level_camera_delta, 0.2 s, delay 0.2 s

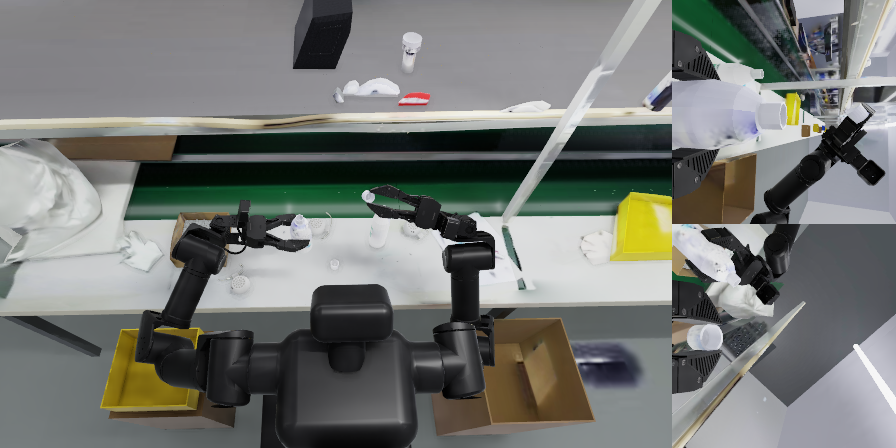R 115 831 591, -97 -9 24, 23 -68 69, 27. L -67 992 576, 97 21 11, 11 -1 -99, 59. Camera 1263, 2 85 52, 100 -2 0

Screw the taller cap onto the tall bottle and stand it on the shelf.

R499501501597508476473 L526472498500519499459
